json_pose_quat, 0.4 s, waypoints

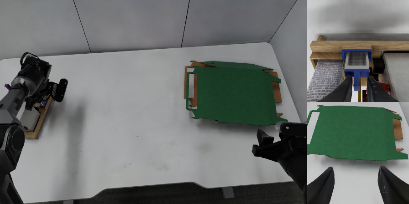R 197 -322 264, 77 -5 -63, -7 -100 0, 49. L 435 378 86, 8 40 -91, -98 21 1, 15. Camera 12 -15 845, 45 -2 -89, -5 -100 0
{"right": {"position": [0.197, -0.322, 0.264], "rotation": [0.013, 0.904, -0.031, 0.427], "gripper": 0.049}, "left": {"position": [0.435, 0.378, 0.086], "rotation": [0.161, -0.613, 0.762, 0.136], "gripper": 0.015}}

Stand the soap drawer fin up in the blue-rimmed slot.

{"right": {"gripper": 0.050}, "left": {"position": [0.433, 0.361, 0.117], "rotation": [0.178, -0.616, 0.758, 0.116]}}
